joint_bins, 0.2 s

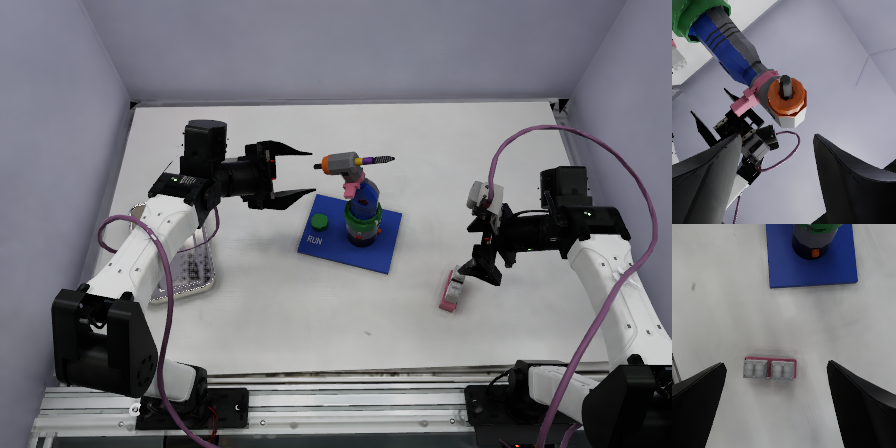R joints -2 66 57 -57 -50 -62, 240 -202 186, 28 76 -59, 94 -33 2, 85. L joints -12 82 66 -22 40 -107, 353 94 264, 45 -76 -47, 78 7 62, 60. Camera -155 47 969, 50 -1 -87, -1 -100 1

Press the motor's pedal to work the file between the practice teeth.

108 119 95 150 106 126 255 128 129 129 127 129 129 179
